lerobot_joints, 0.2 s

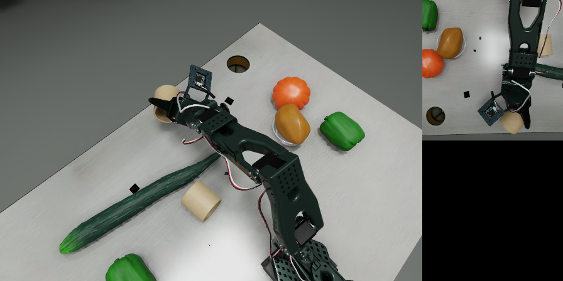R joints 2 40 -18 22 43, 365 -12 69, 72 -3 -70, -56 -62 -55, 63. Camera 74 139 553, 34 -30 -89, -64 -77 2
{"j1.pos": 2.4, "j2.pos": 40.0, "j3.pos": -17.9, "j4.pos": 22.1, "j5.pos": 42.9, "grip.pos": 54}

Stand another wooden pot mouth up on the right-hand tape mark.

{"j1.pos": 4.0, "j2.pos": 40.7, "j3.pos": -20.0, "j4.pos": 24.0, "j5.pos": 34.9, "grip.pos": 51}
